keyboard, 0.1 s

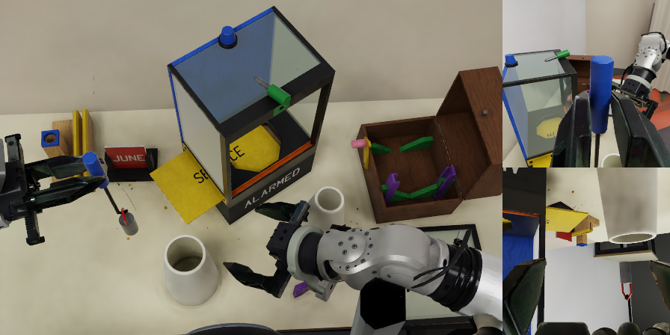R 5 711 247, -72 59 37, -47 -2 -88, 79. L -155 547 261, 96 -1 27, 27 1 -96, 14. Camera 875, 1 90 44, 100 -1 0

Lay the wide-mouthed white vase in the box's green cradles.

R> a4 f2 s2 q1 L> x14
